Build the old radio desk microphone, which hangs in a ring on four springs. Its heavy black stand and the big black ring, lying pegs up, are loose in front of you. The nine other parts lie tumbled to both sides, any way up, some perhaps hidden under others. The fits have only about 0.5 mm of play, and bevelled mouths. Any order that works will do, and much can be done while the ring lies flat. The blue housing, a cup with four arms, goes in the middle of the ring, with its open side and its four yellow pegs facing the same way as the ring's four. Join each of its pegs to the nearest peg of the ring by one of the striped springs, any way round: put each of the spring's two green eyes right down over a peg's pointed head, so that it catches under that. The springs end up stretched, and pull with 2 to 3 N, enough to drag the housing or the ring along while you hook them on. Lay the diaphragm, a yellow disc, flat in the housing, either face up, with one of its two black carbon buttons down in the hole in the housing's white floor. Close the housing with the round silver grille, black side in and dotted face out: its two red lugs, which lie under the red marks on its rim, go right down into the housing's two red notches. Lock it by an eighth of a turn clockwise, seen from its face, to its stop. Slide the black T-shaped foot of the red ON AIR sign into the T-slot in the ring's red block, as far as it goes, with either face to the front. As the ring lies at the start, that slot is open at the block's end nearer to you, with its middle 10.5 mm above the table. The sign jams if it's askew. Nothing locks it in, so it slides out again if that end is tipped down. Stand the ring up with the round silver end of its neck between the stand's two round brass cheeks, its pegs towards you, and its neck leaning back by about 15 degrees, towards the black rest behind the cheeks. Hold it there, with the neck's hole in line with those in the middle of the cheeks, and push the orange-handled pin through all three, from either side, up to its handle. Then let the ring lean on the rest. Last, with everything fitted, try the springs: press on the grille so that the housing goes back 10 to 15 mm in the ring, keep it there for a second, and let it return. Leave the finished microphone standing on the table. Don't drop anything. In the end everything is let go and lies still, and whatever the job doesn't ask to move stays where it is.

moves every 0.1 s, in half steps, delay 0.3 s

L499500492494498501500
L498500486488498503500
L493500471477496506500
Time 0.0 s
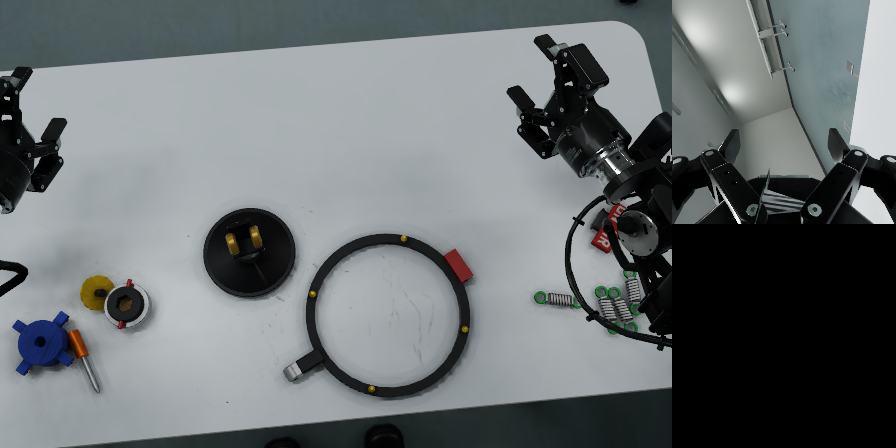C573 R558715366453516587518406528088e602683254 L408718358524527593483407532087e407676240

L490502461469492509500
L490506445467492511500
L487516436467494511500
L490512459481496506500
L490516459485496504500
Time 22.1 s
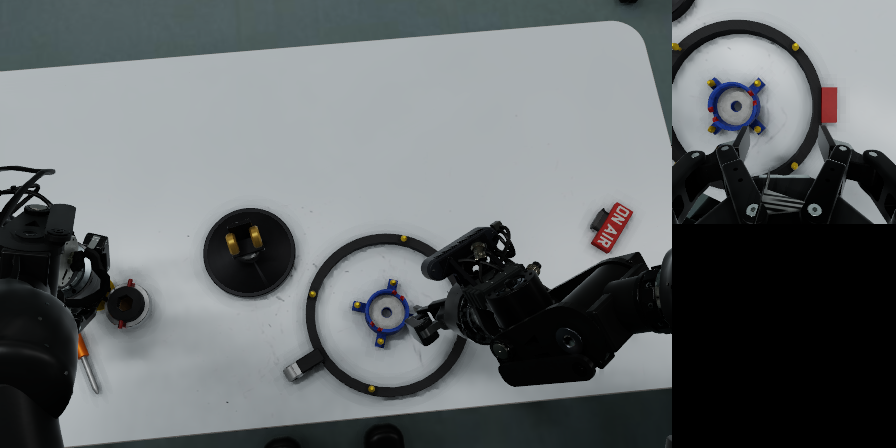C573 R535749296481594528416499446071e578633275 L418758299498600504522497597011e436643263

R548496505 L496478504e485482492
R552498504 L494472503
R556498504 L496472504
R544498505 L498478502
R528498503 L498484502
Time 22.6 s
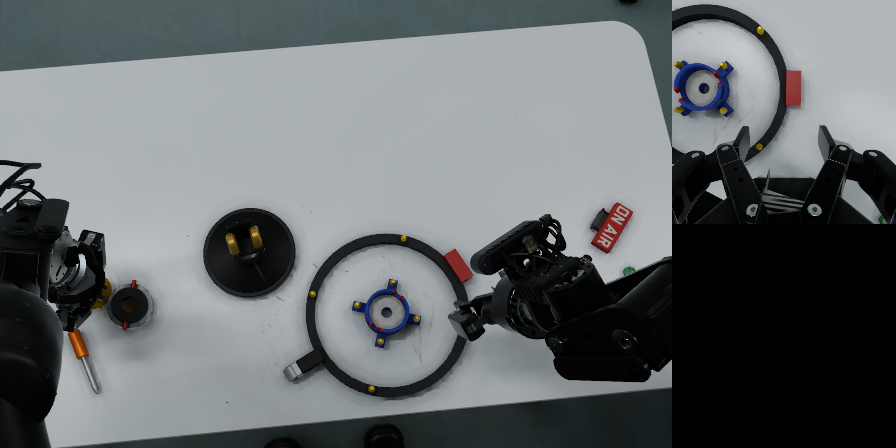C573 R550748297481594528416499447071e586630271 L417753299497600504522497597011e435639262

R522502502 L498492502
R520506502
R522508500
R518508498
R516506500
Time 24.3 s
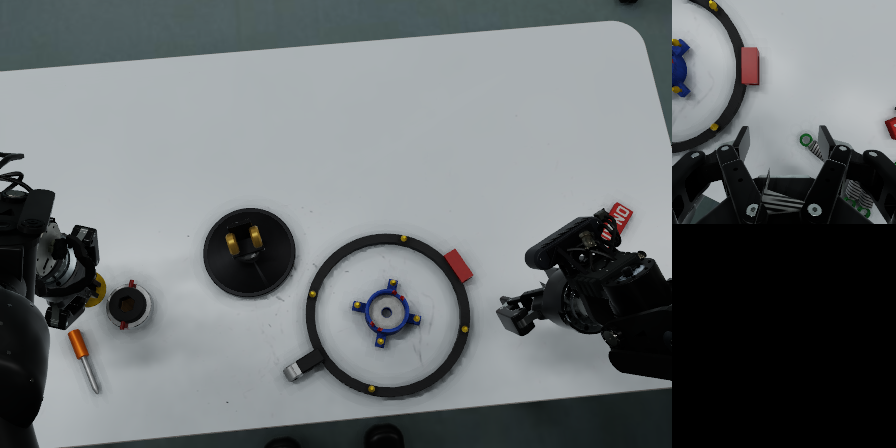C573 R562749299481594528415499447071e593630268 L420744298502600502520497598011e434632260

L570466503501494486490
L571482497499494488490
L571488497499496488490
L573494496499496490490
L575498494499496490490
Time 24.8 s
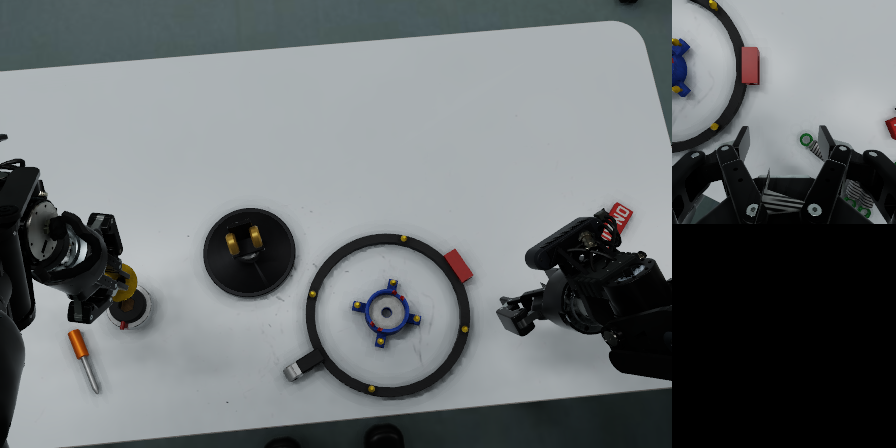C573 R562749298481594528415499447071e594630268 L435733298514599502513496599011e435623256

L553498498499498492490
L551498497499496494490
L563498497499494492490
L577498494499496488490
L551498497501498492490
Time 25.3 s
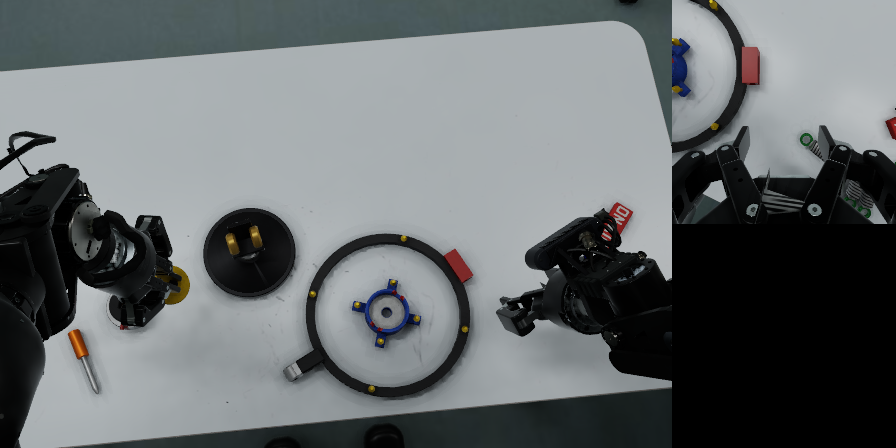C573 R562749298481594528415499447071e594630268 L450733297522597502509496600011e439621256

L551498497501498494490
L565498497499496492490
L577498494497496490490e502506502
L549500495499496494490e492506501
L547502495499496492490
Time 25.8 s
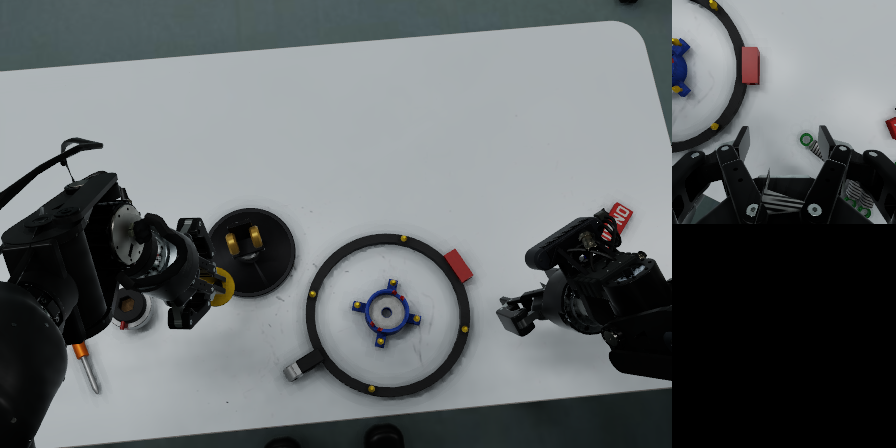C573 R562749298481594528415499447071e594630268 L466732296531595502505496600011e442621257

L561500494499494490490
L575500492499494488490
L549502491499498494490
L549502493497498494490e491514507
L563500495497496492490e489520509
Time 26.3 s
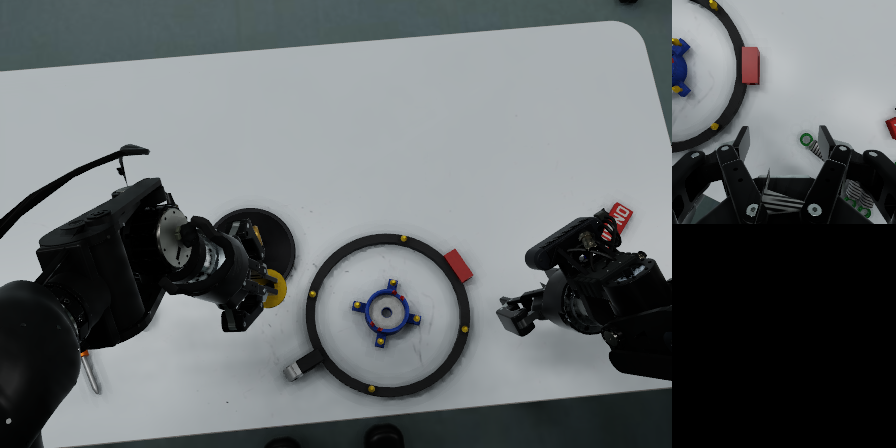C573 R562749298481594528415499447071e594630268 L483731295539592503500496600011e443622258

L571500495499494488490
L547502497499494492490
L549508491497496492490
L563512493497494490490
L567512493497496490490e497536514
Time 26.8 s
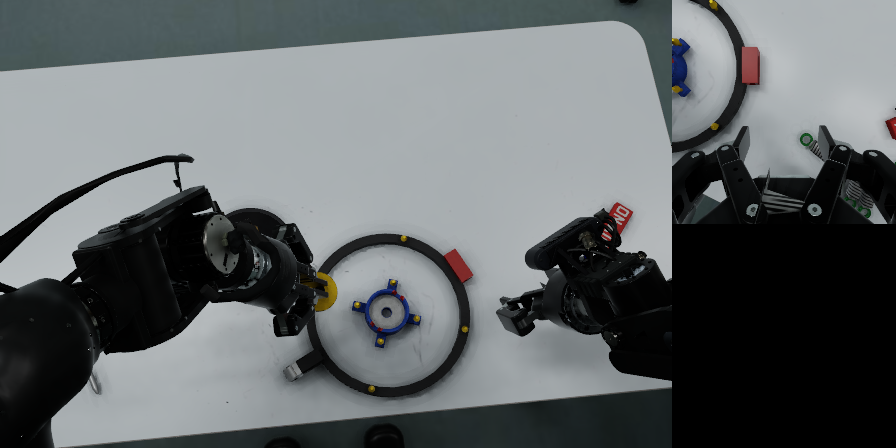C573 R562749298481594528415499447071e594630268 L497731294546589504497497600011e444626259

L557530494499494488490e488554519
L549546497498490486490
L533542491495494489490
L529538493497496492490
L522540498499496492490
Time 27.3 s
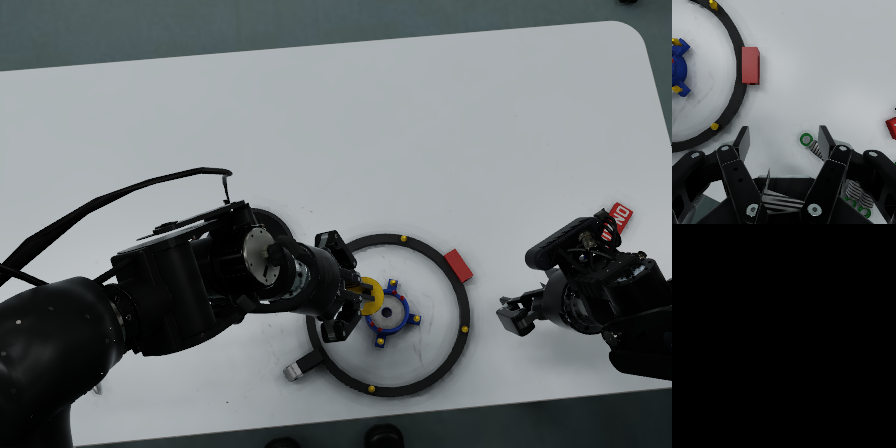C573 R562749298481594528415499447071e594630268 L511736293553584506492498600011e444634262

L521538494497498492490e485558506
L515534496499498494490e479554504
L506526499496494496490
L502522498
L504518500
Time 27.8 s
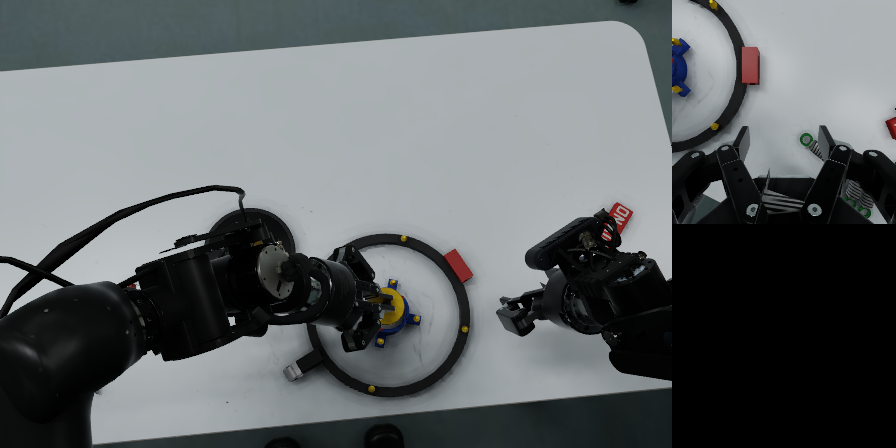C573 R562749298481594528415499447071e594630268 L516744292559580506490500600011e444644264

L504516498
L504516498e486530499
L502518500e484532498
L500518500
L498512500
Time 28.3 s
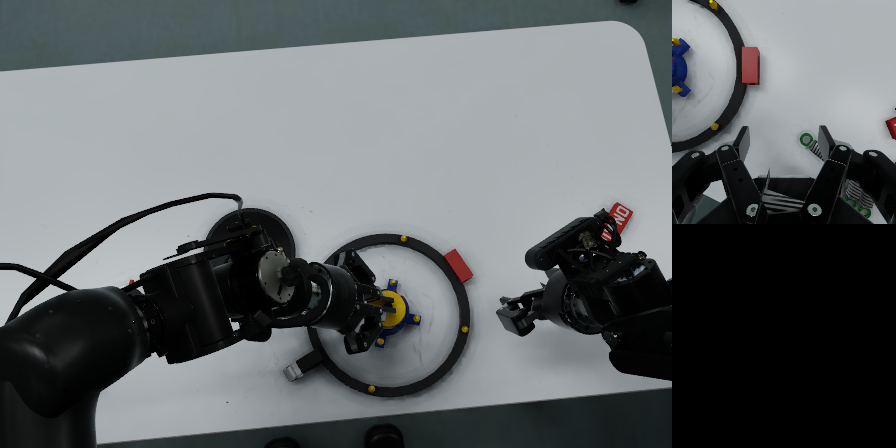C573 R562749298481594528415499447071e594630268 L517748292559580506490500600011e443650265

L502504500
hold
Le492508499
Le492508499
hold
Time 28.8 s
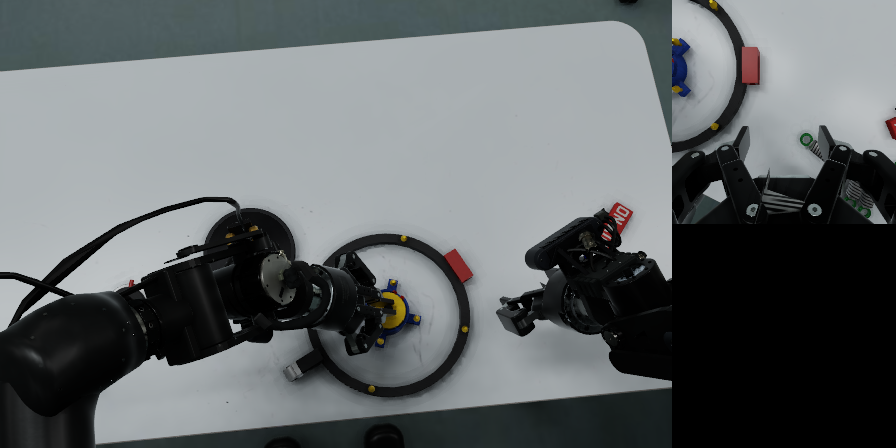C573 R562749298481594528415499447071e594630268 L517750292559580506489501599011e442653264

hold
hold
hold
hold
hold
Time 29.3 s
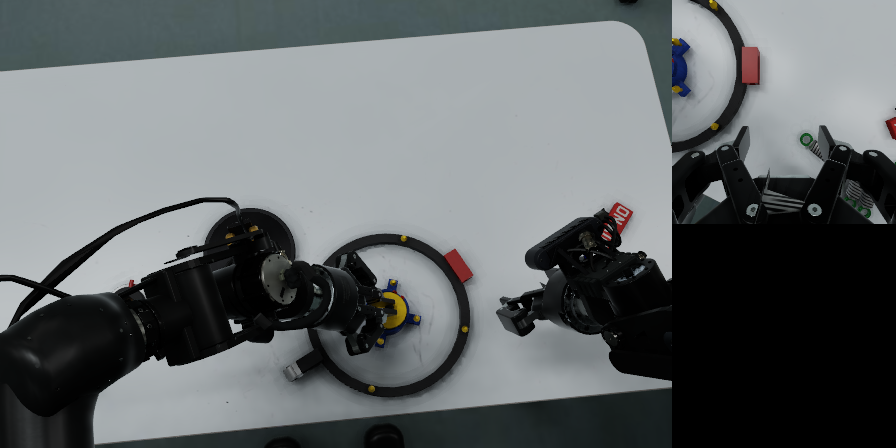C573 R562749298481594528415499447071e594630268 L517751292560580506489501599011e442654264

hold
L498506502500498498509
L498512502498498498500
L500514502
L500512500
